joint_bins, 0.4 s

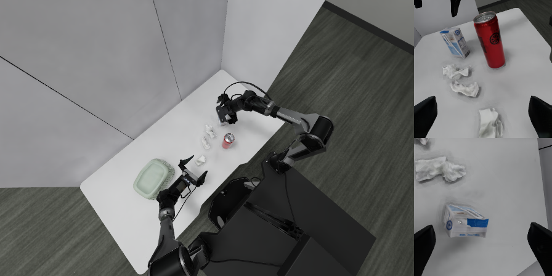R joints 10 95 -73 -2 48 -66, 397 -244 184, 43 7 -90, 88 -26 40, 98. L joints -13 100 -43 87 -56 -21, 282 39 138, 12 -89 -43, -96 0 -29, 97. Camera 188 69 875, 22 -21 -95, -68 -73 0

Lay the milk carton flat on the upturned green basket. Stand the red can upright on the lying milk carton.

97 139 117 161 154 105 252 98 153 99 116 130 101 251
